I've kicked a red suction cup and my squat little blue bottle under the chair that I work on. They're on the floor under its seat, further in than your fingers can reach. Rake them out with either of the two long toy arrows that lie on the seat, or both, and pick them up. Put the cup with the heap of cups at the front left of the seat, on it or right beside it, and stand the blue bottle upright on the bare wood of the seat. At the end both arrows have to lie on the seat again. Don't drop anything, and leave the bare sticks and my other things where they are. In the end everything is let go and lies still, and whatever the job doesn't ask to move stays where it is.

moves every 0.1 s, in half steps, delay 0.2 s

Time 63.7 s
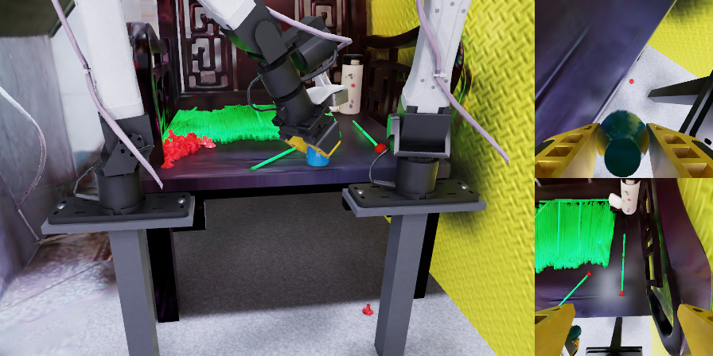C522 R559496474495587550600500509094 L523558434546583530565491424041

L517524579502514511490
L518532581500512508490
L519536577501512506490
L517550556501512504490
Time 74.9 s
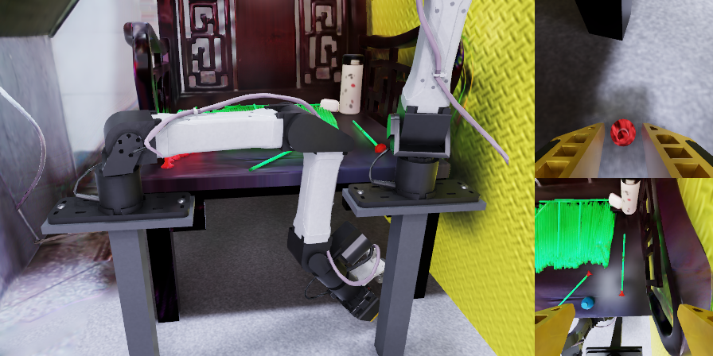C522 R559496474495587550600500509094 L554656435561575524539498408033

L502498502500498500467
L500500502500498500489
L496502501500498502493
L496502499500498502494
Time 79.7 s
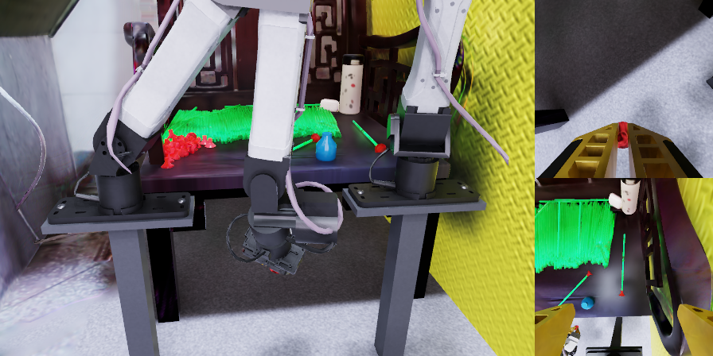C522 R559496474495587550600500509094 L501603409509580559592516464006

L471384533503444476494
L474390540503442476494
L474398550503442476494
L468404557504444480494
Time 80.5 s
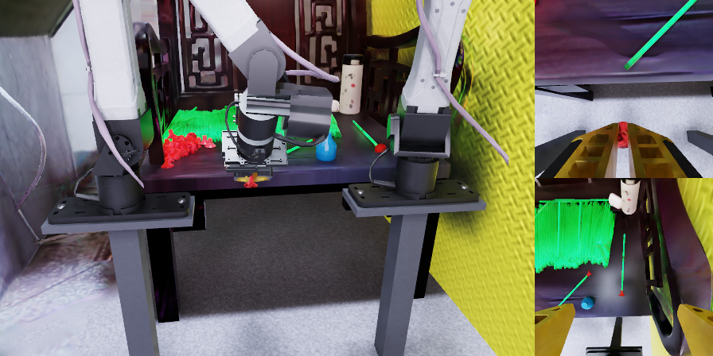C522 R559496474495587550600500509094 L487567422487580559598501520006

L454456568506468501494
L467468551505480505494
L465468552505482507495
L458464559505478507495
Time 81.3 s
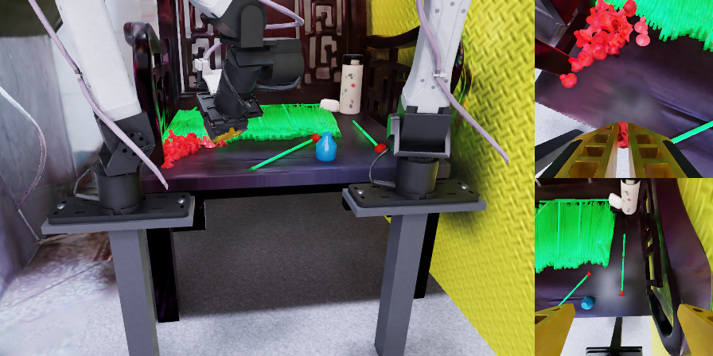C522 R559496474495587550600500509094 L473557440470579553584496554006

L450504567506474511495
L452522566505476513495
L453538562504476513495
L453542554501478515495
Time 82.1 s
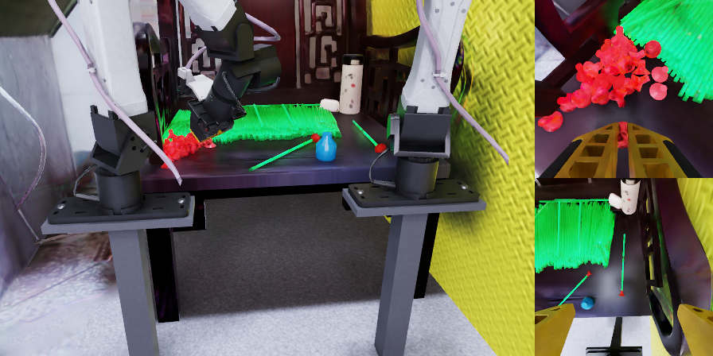C522 R559496474495587550600500509094 L464565456458576549569491572006

L474516499495498515495
L478510500495498513528
L478510500495498513528
L478510500495498513518
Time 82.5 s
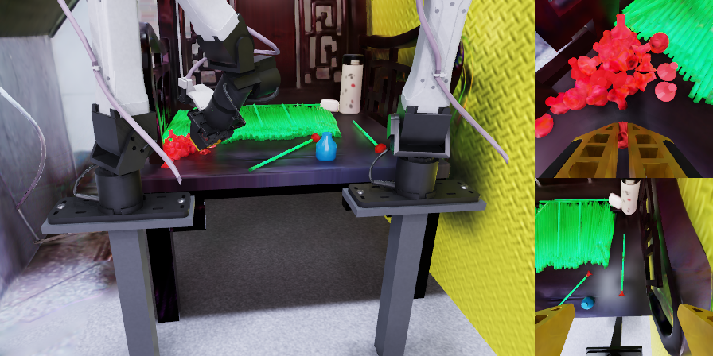C522 R559496474495587550600500509094 L463568456457576548568493573014

L478510500495498513500
L484508501496500509500
L490504500498500508500
L494468499
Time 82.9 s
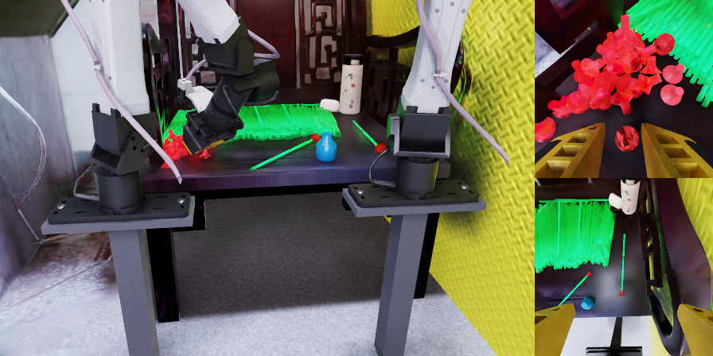C522 R559496474495587550600500509094 L462569456454575547568496573032

L496434497
L507434507505500495500
L520448522513500488500
L515472515508500491500
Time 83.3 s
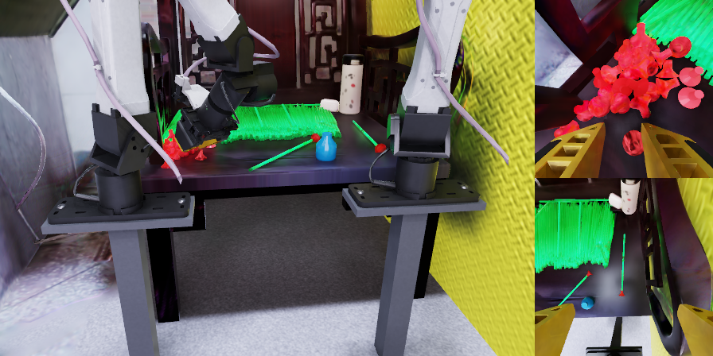C522 R559496474495587550600500509094 L459564454450574544568502573032

L510484510505500495500
L510484510505500493500
L510484510505500493500
L509486508505500493500
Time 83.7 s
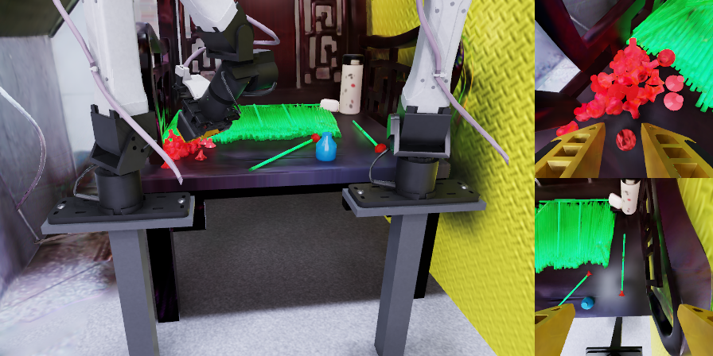C522 R559496474495587550600500509094 L460563455451574545568501573032

L509488508503500495500
L505494503
hold
hold
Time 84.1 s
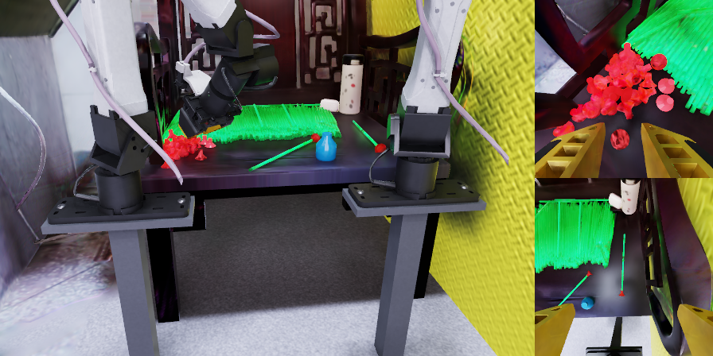C522 R559496474495587550600500509094 L461561457452574547568497573032

hold
hold
hold
hold
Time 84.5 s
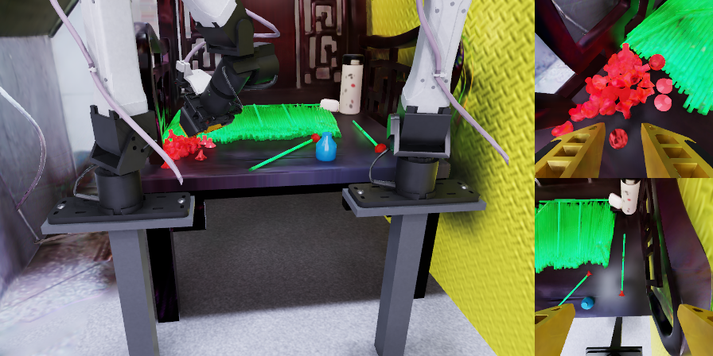C522 R559496474495587550600500509094 L461561456453575547568497573032

hold
L516510481500500500486
L532520462500500500486
L537530458502500498484
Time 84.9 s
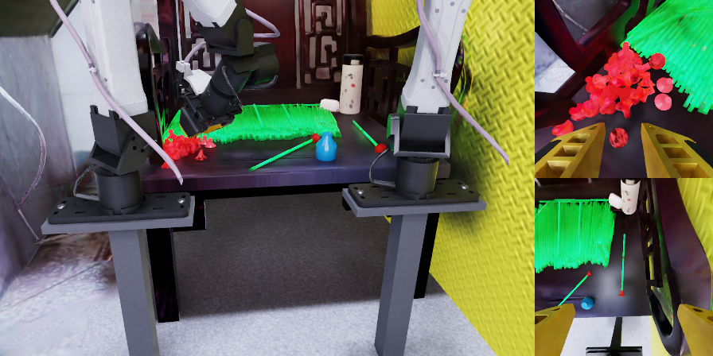C522 R559496474495587550600500509094 L461561456452575546568498573026

L532540462502496498490
L514548472500494500493
L502554480
L491550486
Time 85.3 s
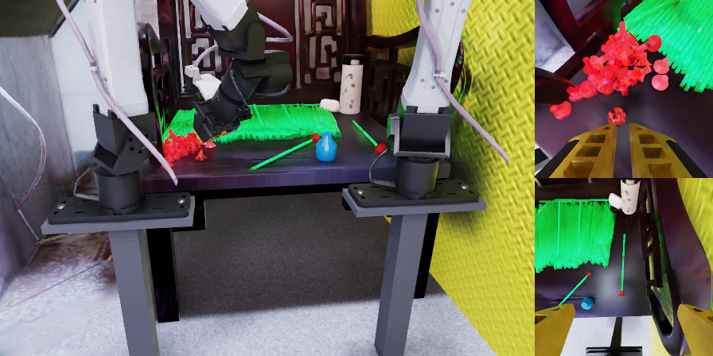C522 R559496474495587550600500509094 L467563451454575548569496572008

L486546489
L479534494497500505500
L474526497496500507500
L472522498494500509500
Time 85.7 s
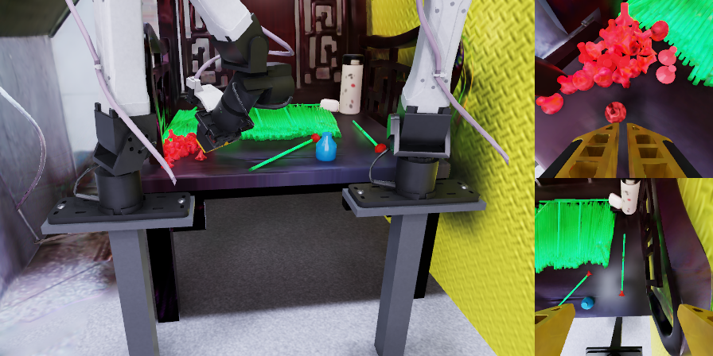C522 R559496474495587550600500509094 L467568451455575548568494573006

L474518499495500507500
L474516499495502507500
L474516499495502507500
L474516497495502507500
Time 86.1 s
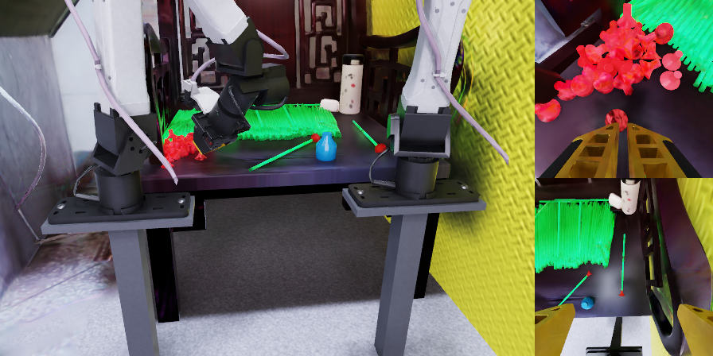C522 R559496474495587550600500509094 L465569453454575548568494573006

L477516493495502507500
L480518490495500507500
L482518488496500507500
L484516487497500505500
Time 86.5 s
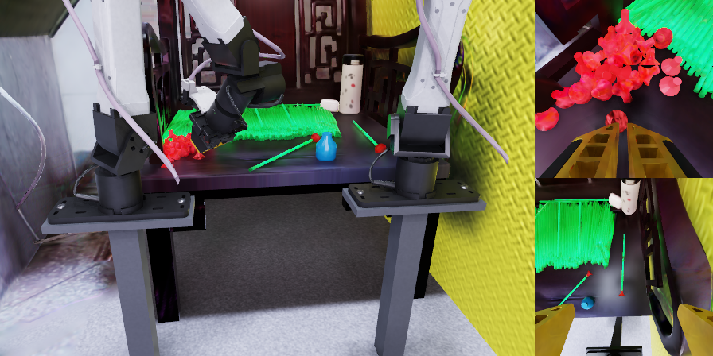C522 R559496474495587550600500509094 L464568454455575548568495573006

L482516486497500505500
L484516487497500505500
L484516487495500505500
L486516487493500505500
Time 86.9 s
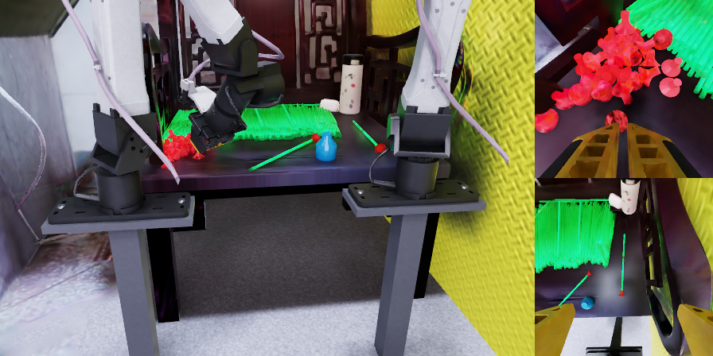C522 R559496474495587550600500509094 L463569454454574549568494573006

L488516487493500505500
L490516488493498505500
L490516488493498503500
L490514488493498503500
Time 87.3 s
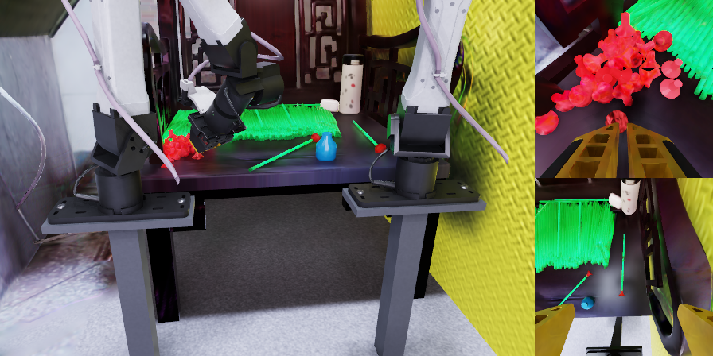C522 R559496474495587550600500509094 L463569454454574550569494572006

L490516488493498503500
L492514488493498503500
L492514488493498503500
L492514488493498503500
L492514488493498503500
L492514490493498503500
L492514488493498503500
L492514488493498503500
L492514488493498503500
L492498488493498503500
L495480487493498503500
L501462484
L521438498505500493500
L542410502515500487525
L555394501520500484525
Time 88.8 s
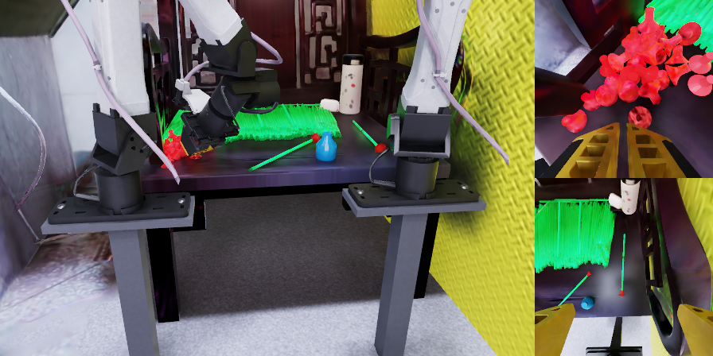C522 R559496474495587550600500509094 L458567448447575540568508573006

L562390494520500482534
L562390488520498482523
L562390486520498480534
L560390484520496480523
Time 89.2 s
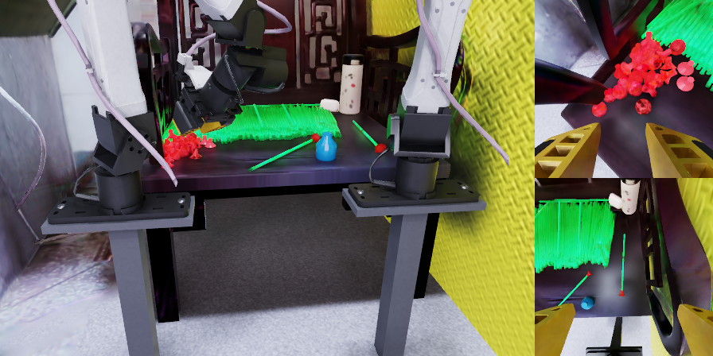C522 R559496474495587550600500509094 L462553444446574541569510572051

L550420494518496479511
L540452504519496477500
L529472506514498480500
L525472505511500484500
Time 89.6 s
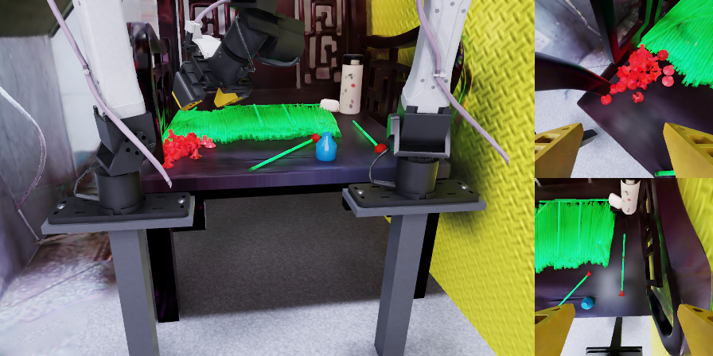C522 R559496474495587550600500509094 L467543441448574543568506573074

L523472507511500486500
L523472507511502486500
L519478506510502490500
L511486504507500495500
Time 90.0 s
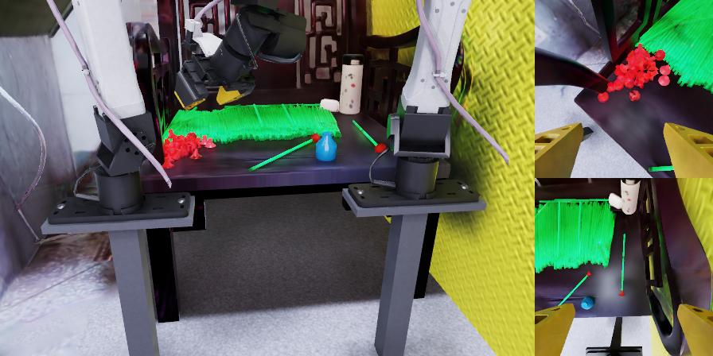C522 R559496474495587550600500509094 L468541442451575544568501574074

L505494503
L501496504
L500498502
hold
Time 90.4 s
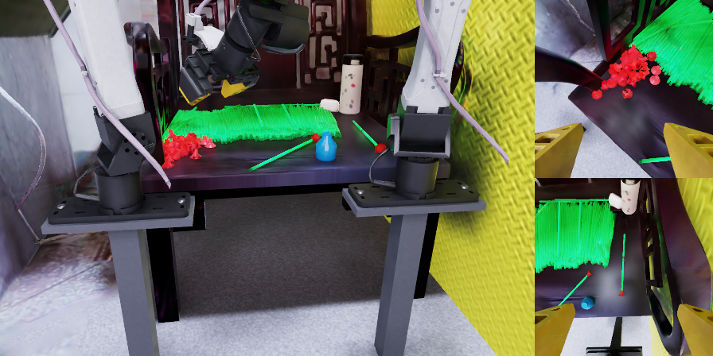C522 R559496474495587550600500509094 L470539442453575546567497574074

hold
hold
hold
hold
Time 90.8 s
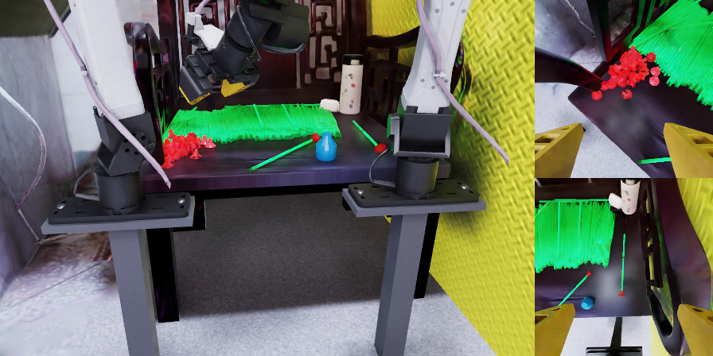C522 R559496474495587550600500509094 L470539442453575547567497574074

hold
hold
hold
hold
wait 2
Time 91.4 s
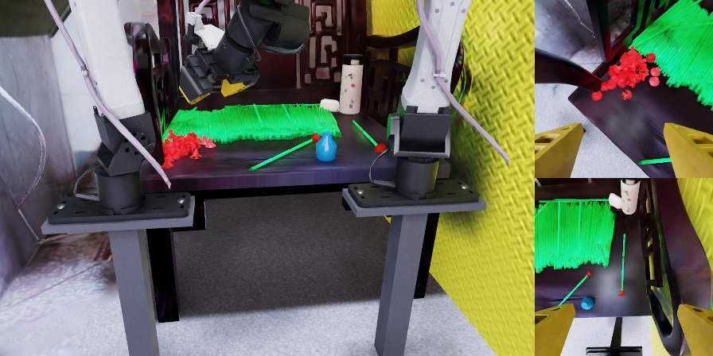C522 R559496474495587550600500509094 L470539442452574547568497574074

hold
hold
hold
hold
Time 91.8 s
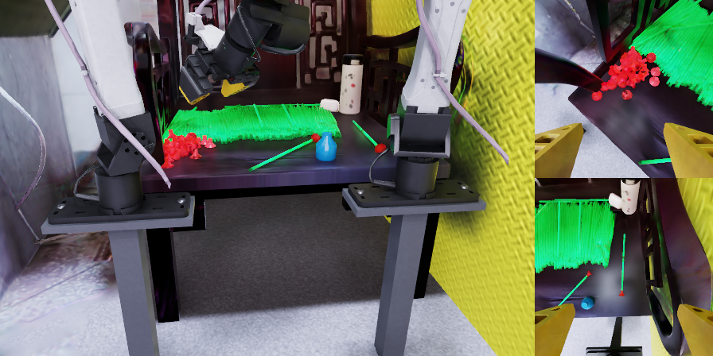C522 R559496474495587550600500509094 L470539442452574547568497574074

done
